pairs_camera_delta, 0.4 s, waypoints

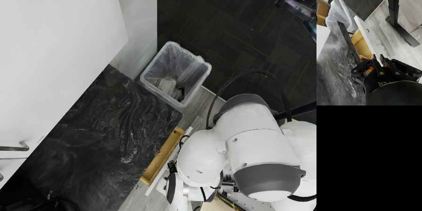R 75 311 968, -3 -28 96, 34 90 27, 22. Camera 998, 1 -25 -97

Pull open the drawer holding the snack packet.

position x=-38 y=-44 z=+1 rotation rx=-7.9 ry=-5.9 rz=+21.6 grip=-1
